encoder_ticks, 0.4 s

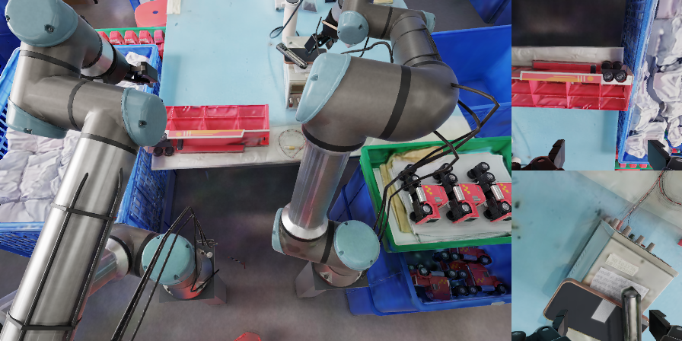R joints 70 -74 91 -117 -73 -46, 673 -244 223, 26 23 -94, -48 88 8, 87. L joints 71 -127 112 -102 -82 -16, 368 287 414, 48 -1 -88, 1 100 0, 87. Camera -163 25 930, 47 -3 -88, -7 -100 -1
2848,1211,3079,712,1222,1530,87,2860,602,3323,885,1119,1869,87

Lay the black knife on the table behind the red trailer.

2859,1143,3190,570,1290,1490,88,2860,602,3323,885,1119,1869,87
